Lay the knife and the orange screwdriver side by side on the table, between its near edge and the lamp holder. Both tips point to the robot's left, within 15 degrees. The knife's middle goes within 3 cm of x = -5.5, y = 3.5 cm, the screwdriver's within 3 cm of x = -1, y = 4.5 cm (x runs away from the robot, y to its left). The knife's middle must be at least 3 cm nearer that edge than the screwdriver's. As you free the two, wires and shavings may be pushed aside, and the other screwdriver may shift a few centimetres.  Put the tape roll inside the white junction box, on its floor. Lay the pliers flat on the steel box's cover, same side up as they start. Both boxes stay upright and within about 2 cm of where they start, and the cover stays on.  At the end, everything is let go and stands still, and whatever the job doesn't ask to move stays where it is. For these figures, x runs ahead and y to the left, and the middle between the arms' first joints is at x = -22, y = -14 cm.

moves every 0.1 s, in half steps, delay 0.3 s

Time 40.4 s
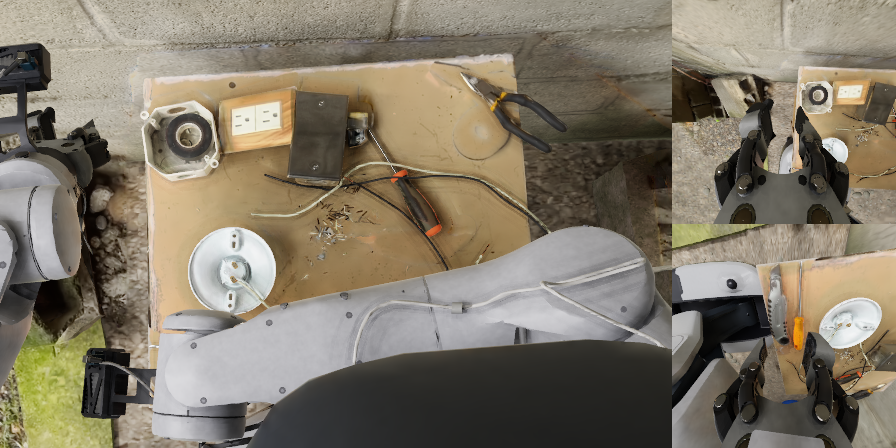C581 R466742250485599501503499600051e551669262 L429722310493582557599499514027e402679202

R564502561502512500500
R545502539502508500500
R543500539502508500500e539476519
R549498544500508500500e547472519
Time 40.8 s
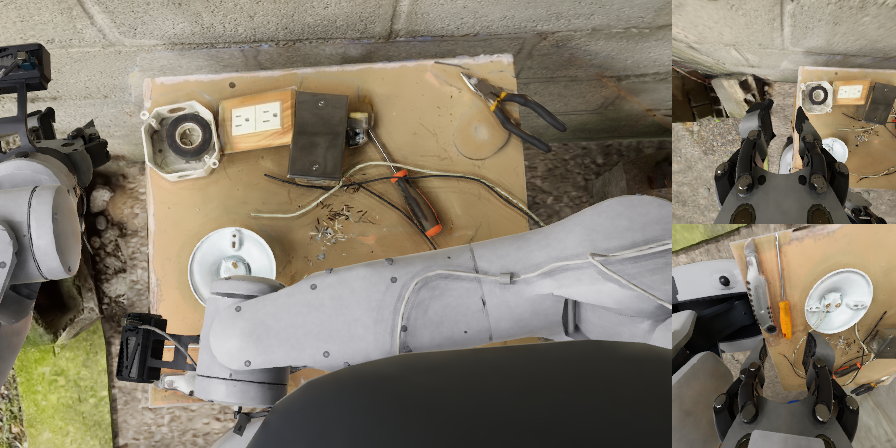C581 R475742257484599502508499600051e560665267 L429722310493582557599499514027e402679202

R562500560502510498500
R543500541502508500500
R543500539502508502500
R551500544500508502500
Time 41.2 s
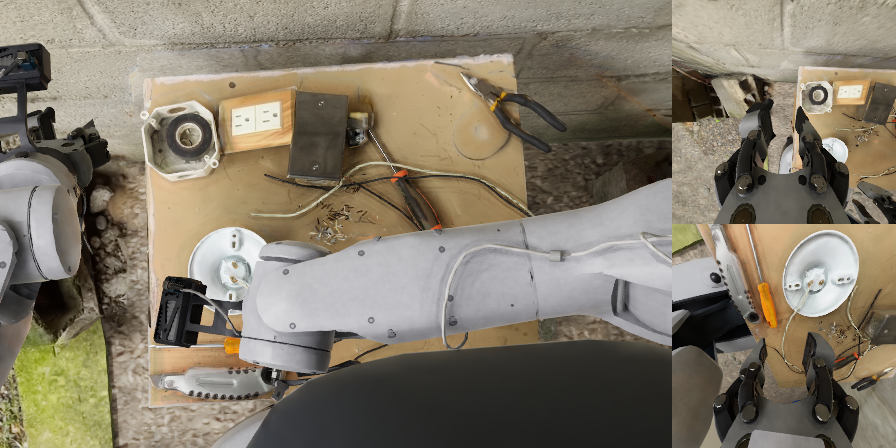C581 R484742265484599503513499599051e569662269 L429722310493582557599499514027e402679202

R562500556500512500500
R543498539502508500500
R542498537502508500500
R549500544500508502500e544480501
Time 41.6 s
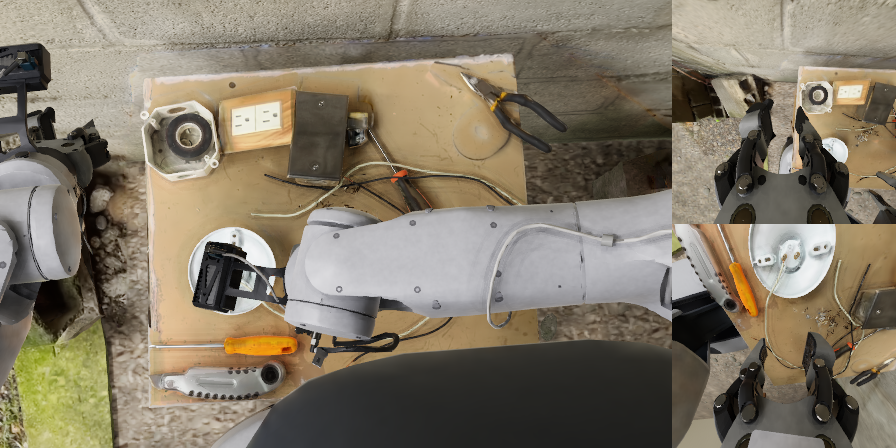C581 R493742273483599504519499598051e578661270 L429722310493582557599499514027e402679202

R562500556502512500500e552480498
R547500541502508498500
R544500537500508500500
R549498546500510502500
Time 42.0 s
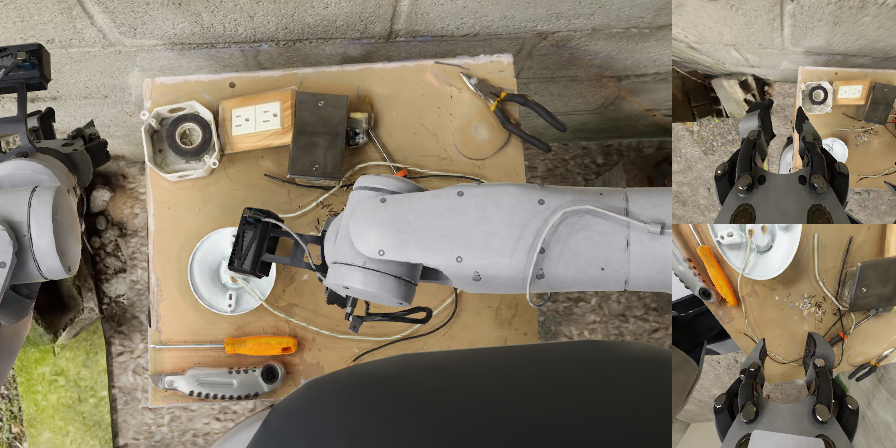C581 R502743281483598505524499597051e586659269 L429722310493582557599499514027e402679202

R562498556502512500500
R545498541502508500500
R543498539502508500500
R551500546502510502500
